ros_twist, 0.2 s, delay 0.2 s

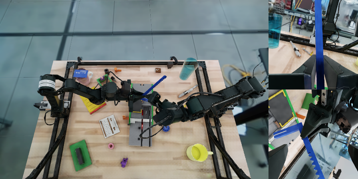R -1 -72 239, 53 63 -57, 19 56 80, 81. L 55 -33 167, 6 -99 -8, -97 -8 21, 9. Camera -262 10 937, 42 0 -91, 0 -100 -1

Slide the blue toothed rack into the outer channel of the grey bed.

right_twist: {linear: {x: -0.077, y: -0.051, z: 0.118}, angular: {x: 0.96, y: 0.68, z: 0.38}}
right_gripper: {position: 0.081}
left_twist: {linear: {x: 0.000, y: 0.000, z: 0.000}, angular: {x: 0.00, y: 0.00, z: 0.00}}
left_gripper: {position: 0.000}
